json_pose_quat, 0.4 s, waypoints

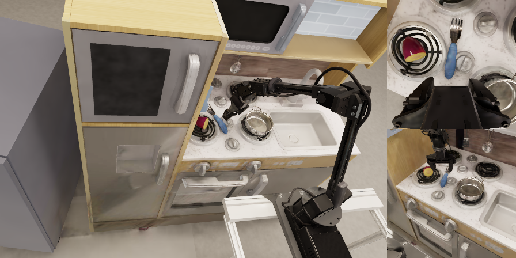R 353 108 91, 19 6 -98, 46 -89 3, 50. Camera -188 505 767, 56 -29 -78, -19 -96 22
{"arm": {"position": [0.353, 0.108, 0.091], "rotation": [0.008, -0.966, -0.237, -0.100], "gripper": 0.050}}

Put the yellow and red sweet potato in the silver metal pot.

{"arm": {"position": [0.358, 0.187, 0.078], "rotation": [0.004, -0.913, -0.407, -0.005], "gripper": 0.051}}
